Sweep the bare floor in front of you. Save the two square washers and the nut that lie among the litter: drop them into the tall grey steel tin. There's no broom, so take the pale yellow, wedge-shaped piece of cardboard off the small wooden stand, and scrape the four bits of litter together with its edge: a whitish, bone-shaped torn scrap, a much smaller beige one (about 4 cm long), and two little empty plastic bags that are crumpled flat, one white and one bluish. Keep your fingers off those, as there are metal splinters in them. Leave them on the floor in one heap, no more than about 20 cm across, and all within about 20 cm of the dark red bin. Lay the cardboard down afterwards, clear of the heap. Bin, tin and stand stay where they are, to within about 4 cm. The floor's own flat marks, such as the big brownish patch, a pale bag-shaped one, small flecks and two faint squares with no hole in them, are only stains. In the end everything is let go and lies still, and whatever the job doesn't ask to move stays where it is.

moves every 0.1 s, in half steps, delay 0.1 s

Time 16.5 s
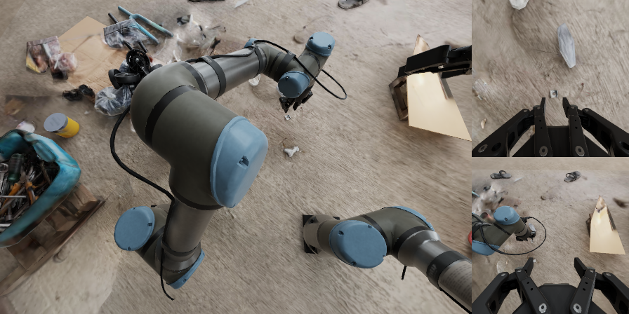C571 R595576325503588548600500495088 L554669363500600500595500530040

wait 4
L502528499
L502554499
L501570497
L501566497
L501544497
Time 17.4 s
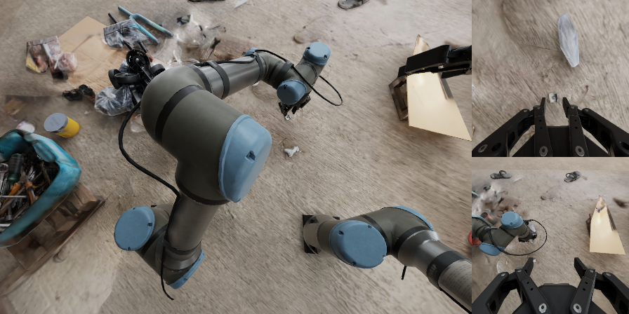C571 R595576325503588548600500495088 L555679363500600500595500530040

L501526497
L499508498500498500460
L499506498500498500460
L499504498500498500461
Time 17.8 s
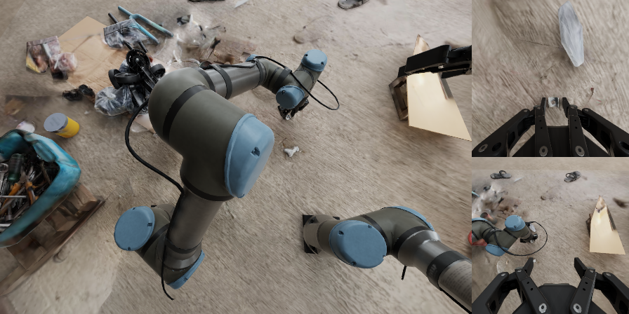C571 R595576325503588548600500495088 L555682363500600500595500531021

L500502500500500500477
L499502498498500501480
L497502499498500501480
R516514513497502493460 L497476499500500500480
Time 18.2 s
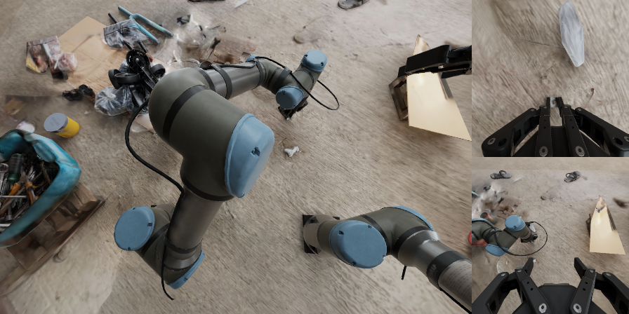C571 R595576325503588548600500495088 L555682362500600499595500531020

R530530524493504483460 L496450502
R560558549489508468460 L469424520
R576576561485510459474 L441418540
R593592576482512451491 L403418563
